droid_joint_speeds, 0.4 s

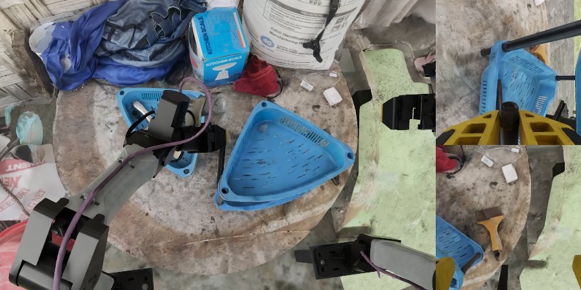R joints -13 77 96 -82 -5 -10, 277 -362 302, 46 -2 -89, -4 -100 0, 94. L joints -30 101 61 -8 39 -33, 321 4 121, 14 -81 -57, -27 -59 76, 14. Camera 65 92 832, 32 -10 -94, -12 -99 7

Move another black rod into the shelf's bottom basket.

[0.00, 0.00, 0.00, 0.00, 0.00, 0.00, 0.00, -0.12, 0.04, -0.09, 0.21, -0.10, -0.09, 0.92]
